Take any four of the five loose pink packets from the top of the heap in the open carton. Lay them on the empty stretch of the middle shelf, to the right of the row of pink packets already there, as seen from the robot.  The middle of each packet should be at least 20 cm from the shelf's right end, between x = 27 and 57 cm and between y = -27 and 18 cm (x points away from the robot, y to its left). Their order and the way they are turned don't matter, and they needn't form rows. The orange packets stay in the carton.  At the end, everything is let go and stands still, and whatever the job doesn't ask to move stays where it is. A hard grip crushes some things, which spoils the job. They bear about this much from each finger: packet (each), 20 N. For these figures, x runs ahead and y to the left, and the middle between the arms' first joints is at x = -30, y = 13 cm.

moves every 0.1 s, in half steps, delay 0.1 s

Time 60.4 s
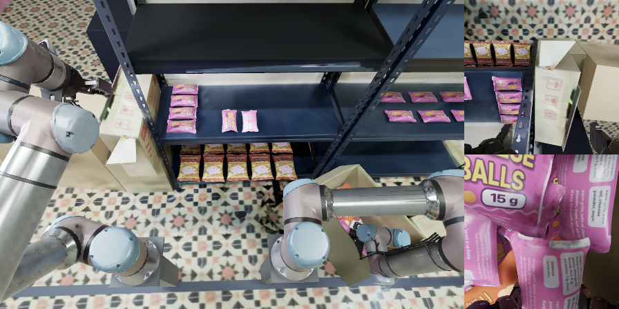C559 R654827334474591532414493449063 L404632379497587550400500494088

R509462508
R509460508
R512460511
R516460513
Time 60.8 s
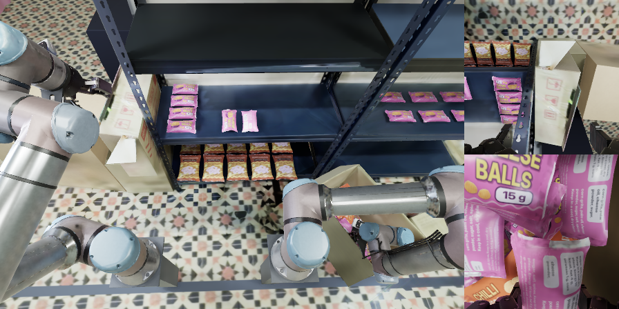C559 R656822335474591532414493449063 L404632379497587550400500494088

R517460516
R518464514
R514474511
R509484508
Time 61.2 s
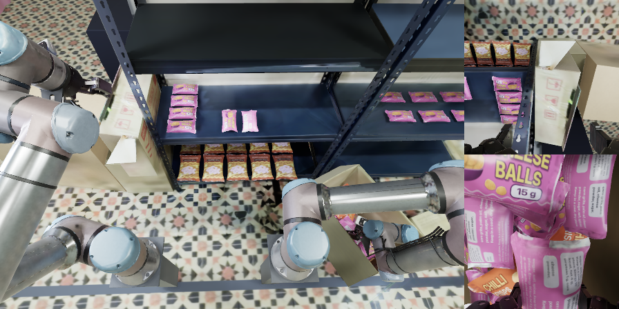C559 R658818337473591532414493449063 L404632379497587550400500494088

R505492505
R504496503
hold
hold
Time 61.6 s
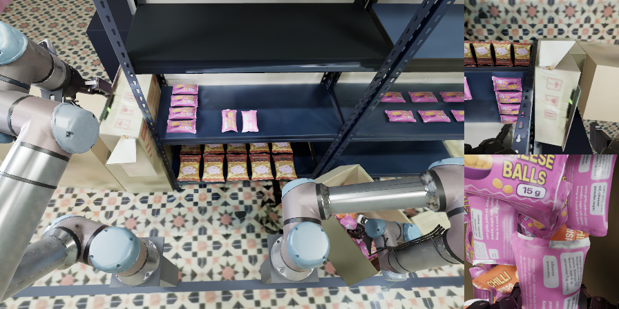C559 R659816337473591532414492449063 L404632379497587550400500494088

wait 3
R499494504
R499478518498502498500
R494452540496504497500
R487422569495508495500
R477390597493512495500
R461360625491514492500
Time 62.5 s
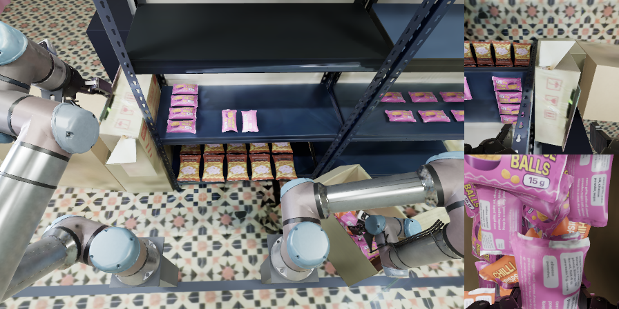C559 R659811342475592531413493451063 L404632379497587550400500494088

R441334647492518490500
R415314665494520489500
R426352630496516491500
R400344636498518491500
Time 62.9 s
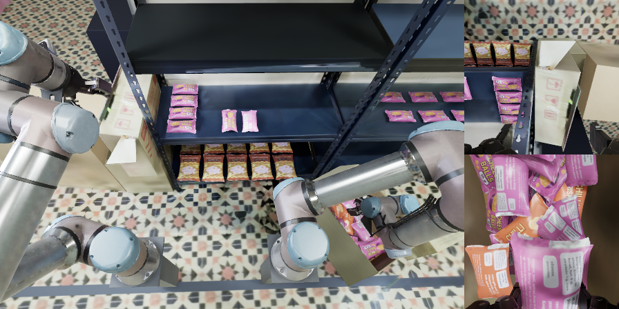C559 R653792359481594529410495457063 L404632379497587550400500494088

R373334638500520492500
R394368608501516494500
R364354614503518494500
R336346613507520495500
